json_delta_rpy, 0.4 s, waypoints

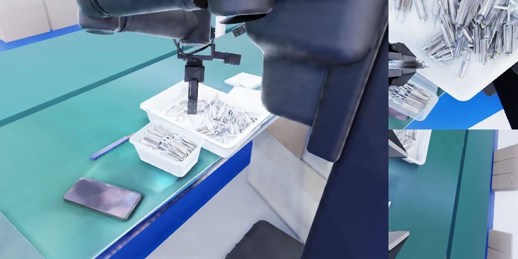R 360 -321 219, 79 23 -57, 28 -96 -1, 107. L 260 21 100, -23 34 -91, -63 66 40, 14. Camera -250 588 571, 54 -61 -58, -75 -66 0

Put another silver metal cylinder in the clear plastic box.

{"left": {"position": {"x": -31.4, "y": 50.0, "z": 6.9}, "rotation": {"roll": 0.5, "pitch": -2.3, "yaw": -21.1}, "grip": 0.00}}
